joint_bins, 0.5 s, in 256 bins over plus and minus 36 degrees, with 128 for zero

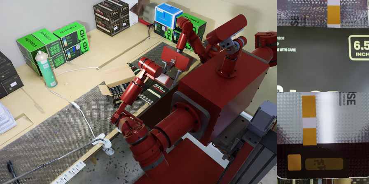R joints 157 -92 -112 -86 58 131 -36, 336 -111 105, -3 35 -94, 100 7 0, 73. L joints -130 -108 154 -103 -36 95 -3, 330 -70 105, 5 -57 -82, -100 -9 0, 85. Camera -249 627 977, 52 -45 -72, -66 -75 0

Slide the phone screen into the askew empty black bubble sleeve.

128 125 126 130 126 127 129 86 128 128 128 128 128 128 128 119
